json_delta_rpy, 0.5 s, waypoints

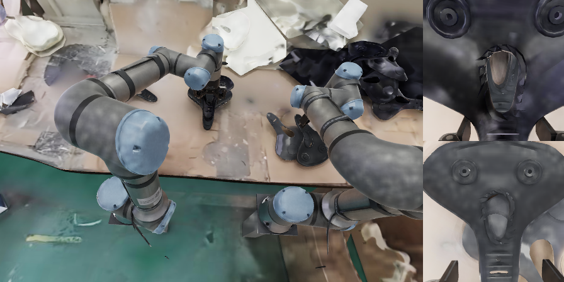R 388 -453 107, -5 4 -100, -49 87 6, 87. L 454 8 143, -2 3 -100, 1 -100 -3, 72. Camera -172 -22 959, 46 1 -89, 6 -100 2

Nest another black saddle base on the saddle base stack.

{"right": {"position": {"x": -2.3, "y": 1.9, "z": -27.0}, "rotation": {"roll": -0.8, "pitch": -0.7, "yaw": -0.3}, "grip": 0.99}, "left": {"position": {"x": 2.2, "y": 0.1, "z": -37.6}, "rotation": {"roll": 0.0, "pitch": -0.4, "yaw": 0.0}, "grip": 0.36}}
